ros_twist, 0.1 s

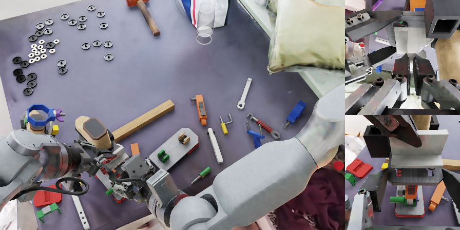R 516 11 198, 83 28 -49, 31 -95 -1, 66. L 532 19 235, 21 -61 -77, 95 31 1, 8. Camera 107 52 1030, 50 -23 -84, -42 -91 0

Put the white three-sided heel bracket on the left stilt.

right_twist: {linear: {x: 0.000, y: 0.000, z: 0.000}, angular: {x: 0.00, y: 0.00, z: 0.00}}
right_gripper: {position: 0.052}
left_twist: {linear: {x: -0.002, y: -0.003, z: -0.003}, angular: {x: 0.00, y: 0.00, z: 0.00}}
left_gripper: {position: 0.000}
